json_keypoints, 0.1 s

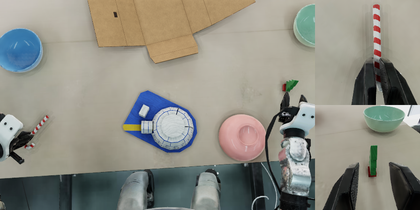R 314 -364 77, 92 -28 -27, -29 -96 0, 35. L 251 358 36, 41 -38 -83, -64 -77 4, 7. Camera 140 12 826, 22 -1 -98, -5 -100 0
{"right": {"points": [203.4, -329.9, 109.7, 321.9, -337.0, 77.1, 305.9, -390.1, 77.3]}, "left": {"points": [201.8, 403.8, 136.0, 241.9, 348.0, 36.7, 259.2, 368.7, 35.7]}}

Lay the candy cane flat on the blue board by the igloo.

{"right": {"points": [203.4, -329.8, 109.7, 321.8, -337.3, 77.1, 306.1, -389.4, 77.2]}, "left": {"points": [222.6, 361.5, 140.2, 251.7, 295.1, 44.0, 267.6, 307.2, 42.6]}}
